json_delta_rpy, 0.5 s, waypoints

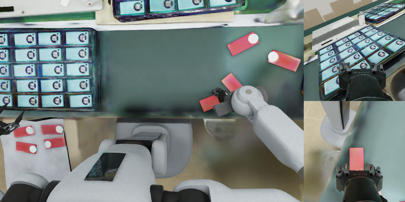R 225 -350 159, -7 20 -98, 93 37 1, 73. L 205 515 309, 71 -25 -66, -47 -87 -18, 73. Camera 310 -189 1215, -8 12 -99, -1 -99 -12

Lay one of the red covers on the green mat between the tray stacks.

{"right": {"position": {"x": 1.1, "y": 6.6, "z": 7.4}, "rotation": {"roll": -0.3, "pitch": 0.5, "yaw": -0.6}, "grip": 0.13}, "left": {"position": {"x": -70.9, "y": 28.6, "z": -18.3}, "rotation": {"roll": 8.2, "pitch": 4.5, "yaw": -8.5}, "grip": 0.71}}
